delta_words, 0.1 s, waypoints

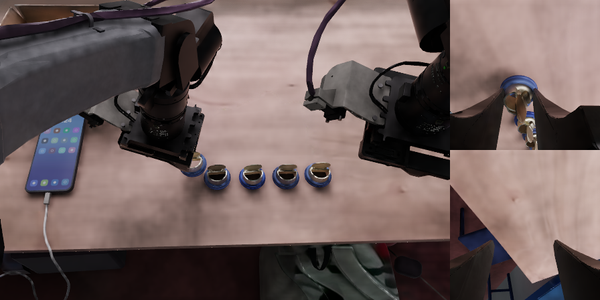R 247 407 250, 2 97 23, 27 -22 94, 66. L -65 496 287, -17 98 11, 24 -6 97, 32. Camera 544, 0 86 52, 100 0 0

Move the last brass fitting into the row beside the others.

R away 1 ccw 1 open 1 L left 6 down 15 near 9 tipnear 2 tipleft 2 close 12
